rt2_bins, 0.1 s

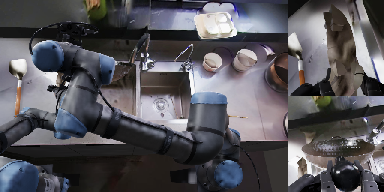R 447 158 677, 55 -9 -83, -16 -99 0, 36. L 447 341 333, 54 41 -74, -14 -82 -55, 41. Camera 0 0 1396, 36 -9 -93, -4 -100 8

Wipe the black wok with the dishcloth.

0 128 128 128 128 128 128 255 126 125 125 132 124 127 249
